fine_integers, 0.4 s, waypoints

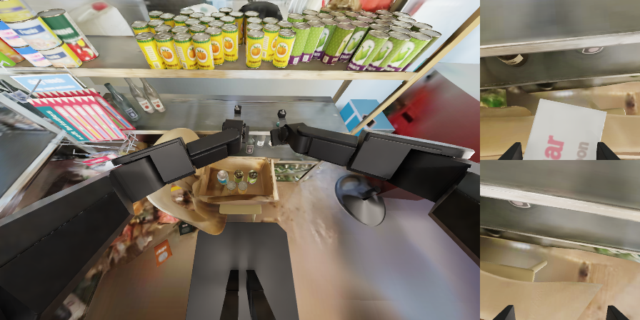R 618 -152 -261, 49 7 -87, 16 -99 1, 50. L 614 38 -239, 51 -4 -86, -9 -100 -1, 41. Base. Camera 217 25 244, 49 0 -87, 1 -100 1
61831,-15245,-26060,-30026,-2446,-7924,5033,61414,3752,-23881,30149,-1352,8231,4052,0,0,0

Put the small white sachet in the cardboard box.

67493,-18311,-26309,-30671,-743,-7406,5044,53940,-3521,-29478,29948,-1467,8405,3551,0,0,0
